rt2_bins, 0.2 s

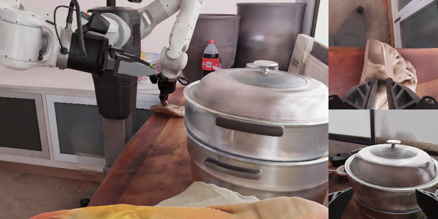R 251 -515 366, 85 45 -26, 47 -88 0, 80. L 137 174 76, -26 46 -85, 10 89 45, 10. Camera 429 -1128 499, -21 92 -33, 98 22 0

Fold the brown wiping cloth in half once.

0 128 128 128 128 128 128 0 132 147 136 91 135 126 255
